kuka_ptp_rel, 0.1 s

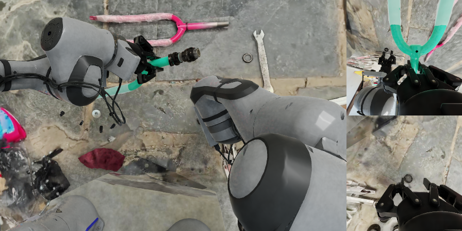R joints -30 51 21 -134 35 167 5, 387 -157 26, -11 44 -89, 84 52 16, 69. L joints 46 39 -52 -139 10 172 67, 508 2 220, 12 -47 -87, 97 25 0, 26. Camera 325 -149 993, 5 10 -99, 17 -98 -9

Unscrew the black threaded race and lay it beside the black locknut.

R: PTP_REL {A1 0.18, A2 -2.99, A3 -0.84, A4 0.22, A5 0.09, A6 -4.49, A7 3.82}
R: GRIP(68.3)
L: GRIP(0.0)
